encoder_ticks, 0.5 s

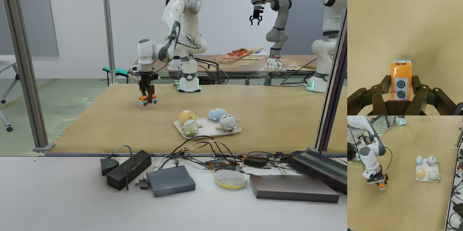R joints -3 17 -29 -132 15 146 10, 436 -288 57, 0 1 -100, -80 -60 0, 49. Camera 1964 -117 550, -93 0 -36, 0 100 0
2010,2237,1716,542,2217,3713,2160,49

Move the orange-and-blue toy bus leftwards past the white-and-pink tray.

2031,2201,1696,512,2184,3712,2198,9
